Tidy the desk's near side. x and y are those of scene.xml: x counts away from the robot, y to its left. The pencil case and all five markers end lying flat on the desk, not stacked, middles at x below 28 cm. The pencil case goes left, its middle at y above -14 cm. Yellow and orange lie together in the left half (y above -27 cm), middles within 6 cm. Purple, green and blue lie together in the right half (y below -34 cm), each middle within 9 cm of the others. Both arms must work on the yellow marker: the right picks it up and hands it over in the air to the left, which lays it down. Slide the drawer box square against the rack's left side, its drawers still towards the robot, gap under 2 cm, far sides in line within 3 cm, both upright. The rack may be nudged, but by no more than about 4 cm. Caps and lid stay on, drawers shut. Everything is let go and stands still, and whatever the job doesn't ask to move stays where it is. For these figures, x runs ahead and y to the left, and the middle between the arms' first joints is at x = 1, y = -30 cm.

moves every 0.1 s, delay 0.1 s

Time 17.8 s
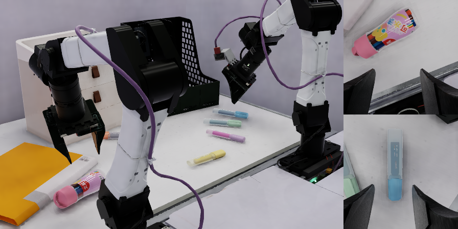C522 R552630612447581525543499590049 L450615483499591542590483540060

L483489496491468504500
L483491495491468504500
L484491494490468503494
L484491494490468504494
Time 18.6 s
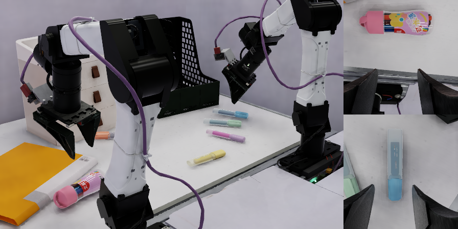C522 R552630612447581525543499590049 L447612481486597519552491585052

L486492494492476505500
L487494494493481506500
L487495496495487507500
L487495498496492507500
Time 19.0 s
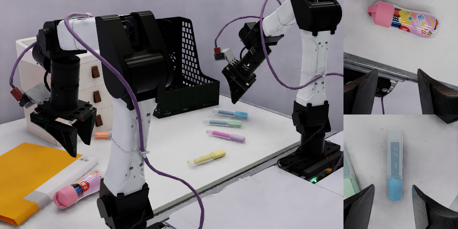C522 R552630612447581525543499590049 L447611480485598510535496594052

L486495499497496507500
L486495500497498508500
L486495500498499508500
L486495500498499508500
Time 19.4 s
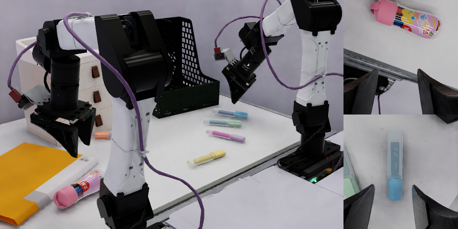C522 R552630612447581525543499590049 L447611480485598508532497595052

L487495500498499507500
L490497500498499505500
L494499500499500504500
L497500500
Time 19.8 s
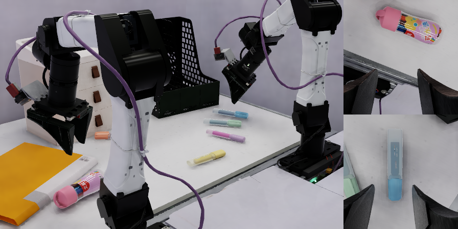C522 R552630612447581525543499590049 L444610480480598507531500595052

hold
hold
hold
hold
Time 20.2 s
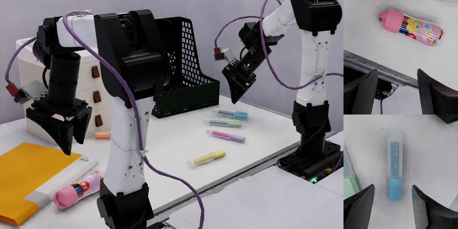C522 R552630612447581525543499590049 L444610480478597506531501595052

hold
hold
hold
L502501499
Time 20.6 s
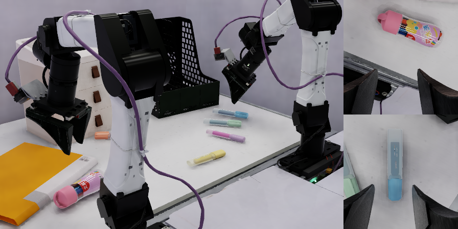C522 R552630612447581525543499590049 L443609480478597507531500595052

L502501499
L502501499
L502502499
L502502499
L502502499
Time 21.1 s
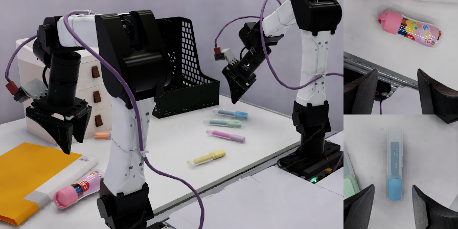C522 R552630612447581525543499590049 L443609480478597507531500595052

L501502499
hold
hold
hold
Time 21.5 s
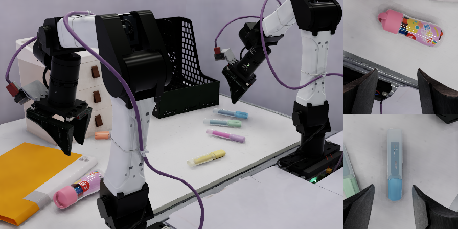C522 R551630612447581525543499590049 L444610480478597507531501595052

hold
R496508502
R492516504
R488524506499501500500
R487528505
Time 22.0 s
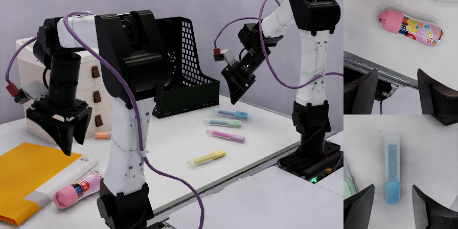C522 R551633614447581526543499590049 L444610480478597507531501595052

R489528501
R492528497
R495522496
R497517496
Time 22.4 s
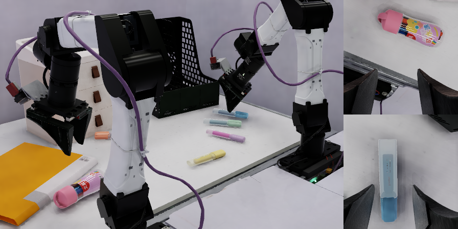C522 R549641615448581526543500590049 L444610480478597507532500595052

R496511496
R497508495
R497508493
R498508492
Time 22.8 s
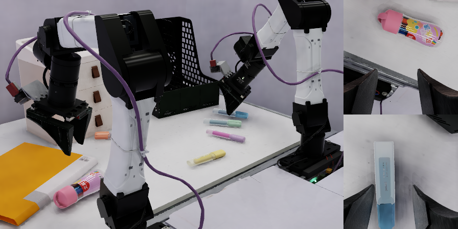C522 R549642617447580527544498590049 L444610480478597507532500595052

R498508491
R498507491
R498507491497500499460
R499506491498500499460
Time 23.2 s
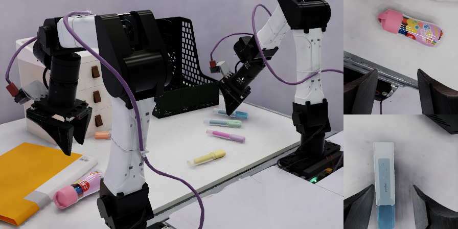C522 R548643616447581527544499590038 L444610480478597507532501595052

R500504494498501499462
R501503496499501499477
R501503495499500499477
R501503495499500499477
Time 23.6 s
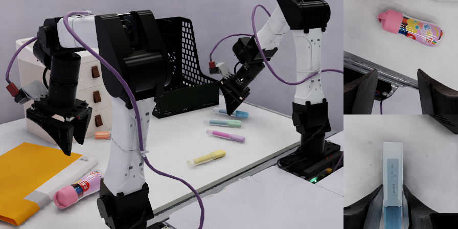C522 R548643616447581527544499590024 L444610480478597507532501595052

R501496495
R501489495
R502475495
R502461494
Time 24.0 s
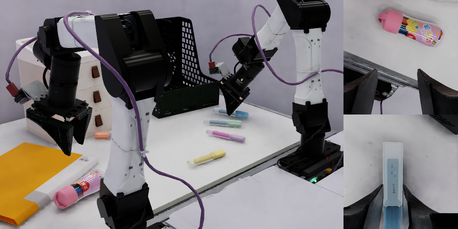C522 R548643615448581527544499590024 L444610480478597507532501595052

R501462496
R498464503
R498475505503500502490
R498483503
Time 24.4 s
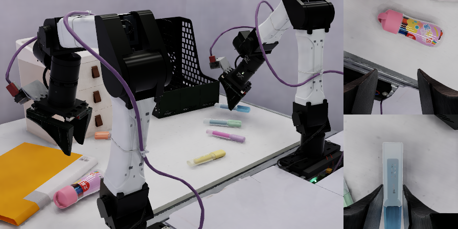C522 R549638613449582525544501590024 L444610480478597507532501595052

R498483504
R498483505
R497483506503499502490
R497485506503499502490
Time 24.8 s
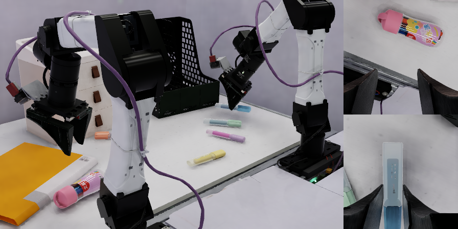C522 R549636613449582525545501590024 L444610480478597507532501595052

R498491504
R500498501
R501502499
R500502499
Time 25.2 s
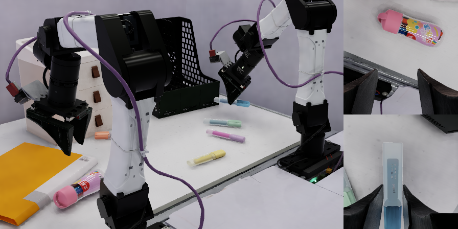C522 R548633614448581526544499590024 L444610480478597507532501595052

hold
hold
hold
hold
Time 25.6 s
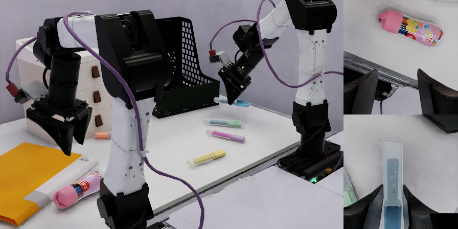C522 R548633614448581526544500590024 L444610480478597507532501595052

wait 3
R501502491
R501502482500501500490
R502502467500502500490
R502501456500503500490
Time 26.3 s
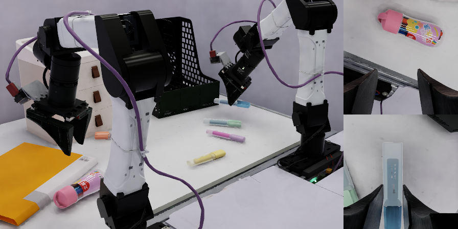C522 R549634610448581525543501590024 L444610480478597507532501595052

R500499453501504500490
R501499470502505500490
R503502472501506499490
R504505470501507499490
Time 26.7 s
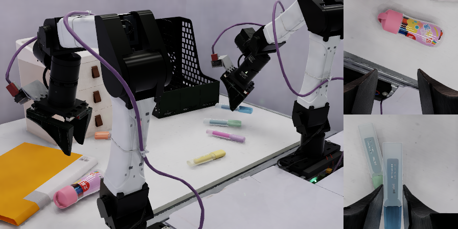C522 R548632598446580525543501590024 L444610480478597507532501595052

R505507459500507498490
R504505467501506499490
R504506469501507499490
R506512470500508498490
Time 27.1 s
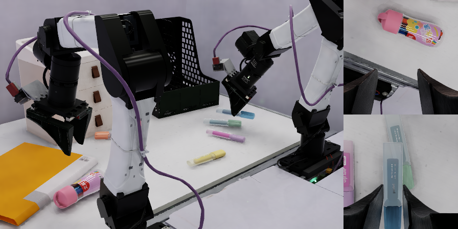C522 R547632586446580527544500590024 L444610480478597507532501595052

R507516466499508498490
R509514476501509497490
R512513488503511495490
R511517497503511495490
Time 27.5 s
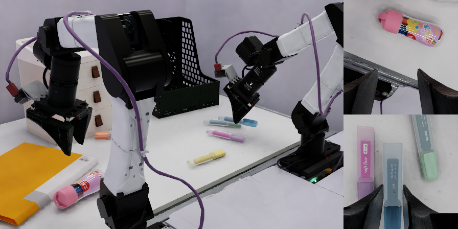C522 R548635576447580528546500589024 L444610480478597507532501595052

R509521501502509496490
R506521504502507497490
R503515505503505499490
R502514505502504499490
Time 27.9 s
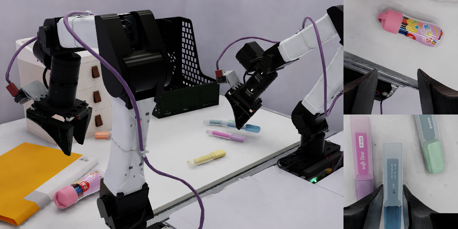C522 R550639576451582530550498587024 L444610480478597507532501595052

R502513504502504499490
R502513503502504499490
R501512500500503500490
R499510497499501501490
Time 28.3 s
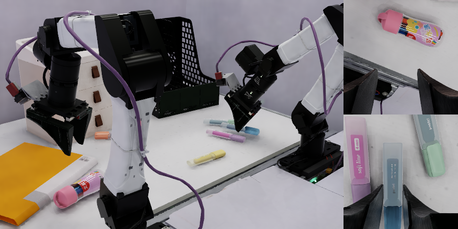C522 R550641576451581531551498586024 L444610480478597507532501595052

R497509496498500502490
R497508496
R499509496
R500508497
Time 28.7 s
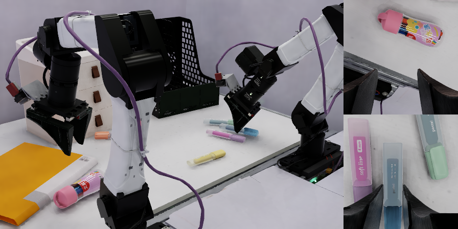C522 R548641576449581530550499587024 L444610480478597507532501595052

R501508498
R502508498499502499514
R502508498499502499509
R502507498499502499508
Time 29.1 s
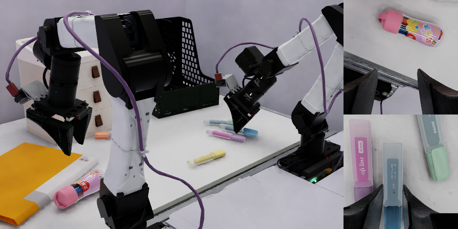C522 R548642575449581529550500587034 L444610480478597507532501595052

R501504499
hold
hold
R502500501
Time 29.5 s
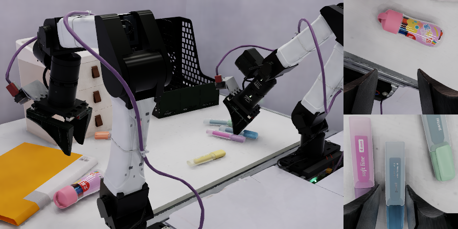C522 R548643575449581529550501586032 L444610480478597507532501595052

R502501501
R502501500
hold
hold
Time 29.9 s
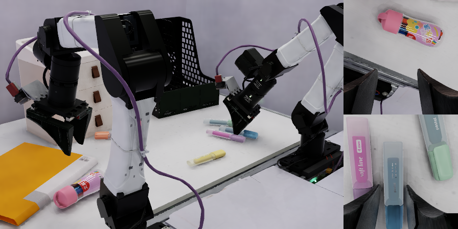C522 R549643575449581530551500586032 L444610480478597507532501595052

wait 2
R500495500
R500489499
R501477499
R500465500
R495459511502495502500
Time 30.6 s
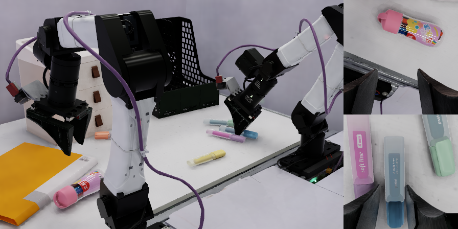C522 R549640574450582529551501586032 L444610480478597507532501595052

R494461519502492502500
R494476525501486502509
R494487526500484502509
R492493524500482503507
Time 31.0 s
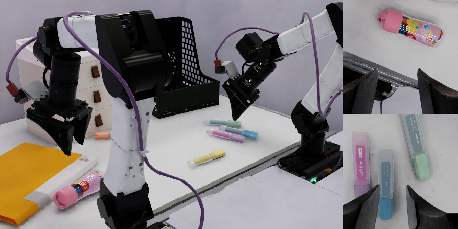C522 R548632582447580528546499589040 L444610480478597507532501595052

R489492520501482504500
R489488514502485505500
R489487513503487505505
R490488512502489505505
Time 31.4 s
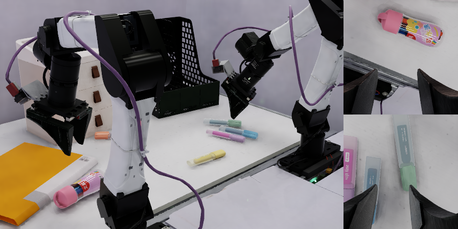C522 R546633587443580521535500594042 L444610480478597507532501595052

R492489513502491505500
R492490513501491505500
R493489512501492505500
R492488512501492505500
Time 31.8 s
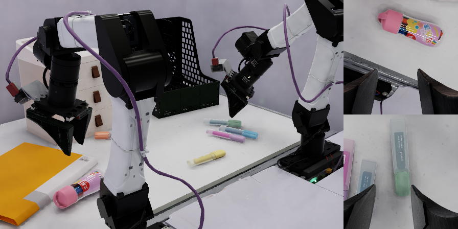C522 R545633590441579518529500596045 L444610480478597507532501595052

R492489512501492504500
R493490508501493504500
R495491505500495503500
R497491502500497503500
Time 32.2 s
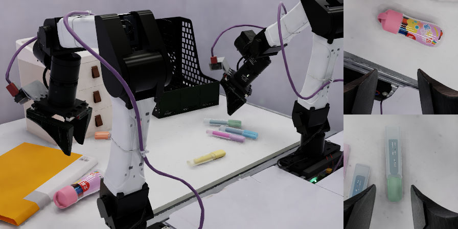C522 R544632592439578517525499597045 L444610480478597507532501595052

R497490502500497503500
R497490502499498503500
R497490502499498503500
R497492502499498503500
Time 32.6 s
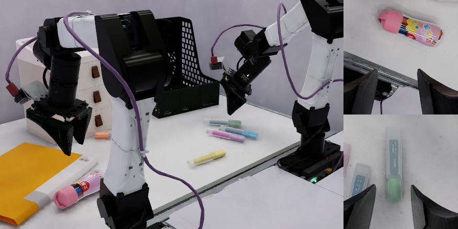C522 R544631593438577516524499597045 L444610480478597507532501595052

R498496500
hold
hold
hold
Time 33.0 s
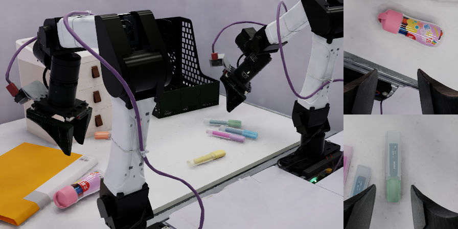C522 R543630593436576514522500598045 L444610480478597507532501595052

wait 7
R495507502
R489515503
R484523504501501500500
R482527504
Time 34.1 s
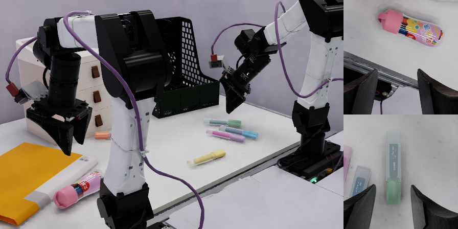C522 R542633594436576513522501598045 L444610480478597507532501595052

R487528501
R493529500502503500500
R498524500502503500500
R499519500502502500500
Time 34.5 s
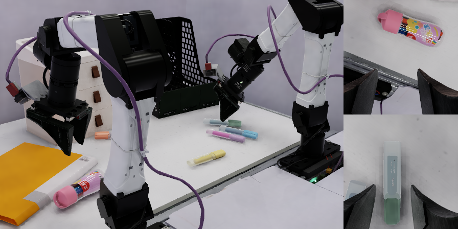C522 R539640594436576514522501598045 L444610480478597507532501595052

R499513499
R499510498
R501509496
R501508495
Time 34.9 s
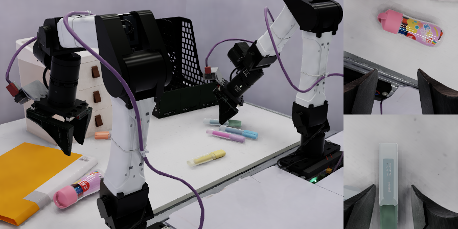C522 R538642596435575515522499597045 L444610480478597507532501595052

R502508494
R502508493
R502509493499501498460
R502507494499501498460
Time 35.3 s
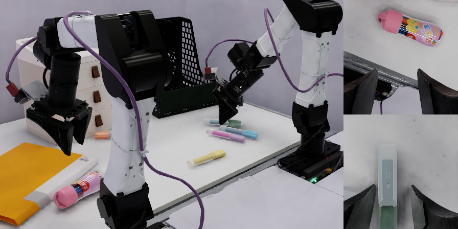C522 R538643595436575515522500597034 L444610480478597507532501595052

R501504497500501499466
R502503498500501499477
R502503498500501499477
R503503497499501498477
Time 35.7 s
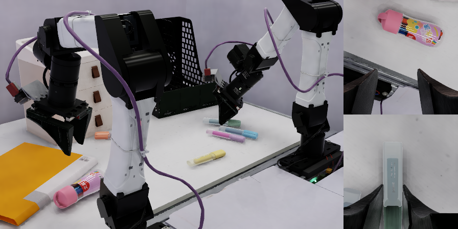C522 R538643595435575516523499597024 L444610480478597507532501595052

R503496497
R503489497
R504475496
R503461496
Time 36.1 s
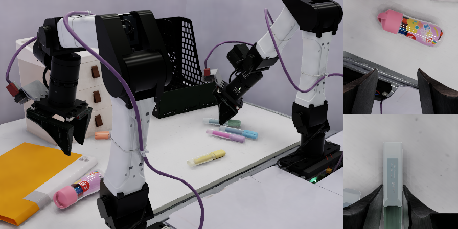C522 R539643594437576516524499597024 L444610480478597507532501595052

R501462500
R496467504
R497480503
R498488501
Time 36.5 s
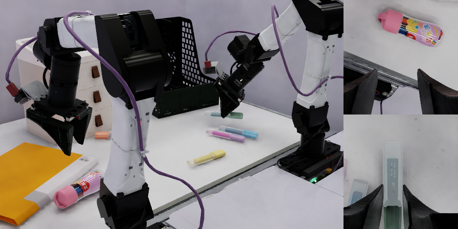C522 R540636593438577516524500597024 L444610480478597507532501595052

R497487503
R496486505502499502490
R495486505502499503490
R496487505502499503490
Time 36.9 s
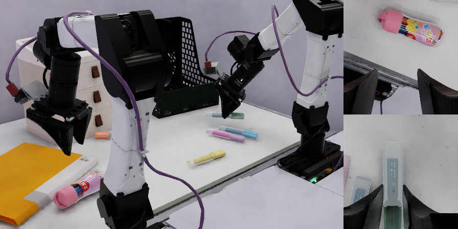C522 R540636593439578515524501597024 L444610480478597507532501595052

R497491503502499502490
R498496501
hold
hold
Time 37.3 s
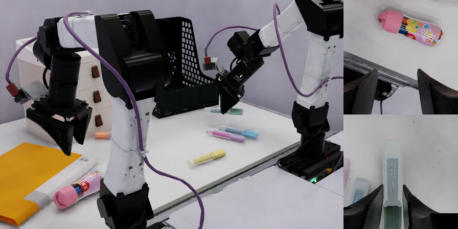C522 R539633594438576516524499597024 L444610480478597507532501595052

hold
hold
hold
hold
